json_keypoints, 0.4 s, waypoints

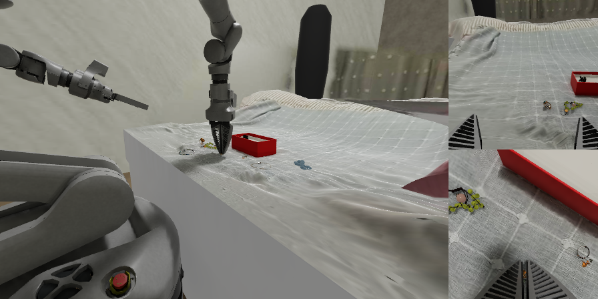R 550 0 23, 6 4 -100, 48 -88 0, 5. L 337 273 180, 92 2 -38, 1 -100 -4, 119. Camera 119 -655 221, 54 81 -24, 83 -56 0
{"right": {"points": [542.9, -4.7, 142.2, 544.4, 10.3, 22.6, 556.1, -11.3, 22.5]}, "left": {"points": [226.1, 270.7, 225.5, 337.7, 203.9, 177.5, 336.3, 342.9, 182.4]}}

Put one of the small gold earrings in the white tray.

{"right": {"points": [545.2, -5.0, 158.8, 547.4, 10.1, 39.2, 558.5, -10.5, 39.1]}}
